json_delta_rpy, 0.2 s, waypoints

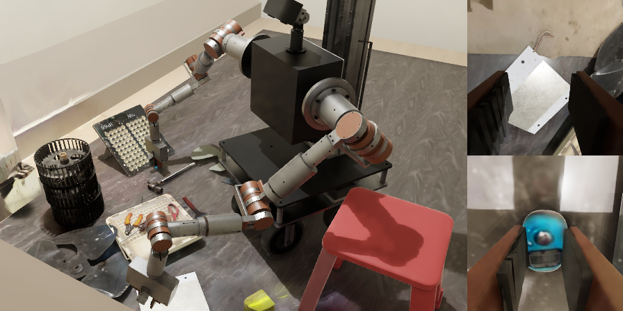R 392 -674 21, 0 1 -100, 19 -98 -1, 21. L 761 294 256, 16 -23 -96, 58 -76 28, 35. Base. Camera 947 1195 1386, -39 -73 -56, -88 47 0

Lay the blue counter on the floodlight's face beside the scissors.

{"right": {"position": {"x": -1.3, "y": 3.9, "z": 2.5}, "rotation": {"roll": 0.2, "pitch": 0.0, "yaw": 0.2}, "grip": 0.00}, "left": {"position": {"x": -0.3, "y": -0.2, "z": 0.0}, "rotation": {"roll": 0.0, "pitch": 0.1, "yaw": -0.1}}}
